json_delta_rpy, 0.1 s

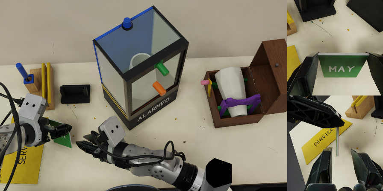R 264 125 76, 42 84 -33, 71 -54 -46, 24. L 307 187 83, 48 -49 -73, -41 -86 31, 59. Camera -9 2 875, 44 -4 -90, -5 -100 1

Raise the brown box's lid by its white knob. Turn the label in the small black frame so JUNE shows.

{"right": {"position": {"x": 0.4, "y": -0.1, "z": 0.1}, "grip": 0.30}, "left": {"grip": 0.22}}
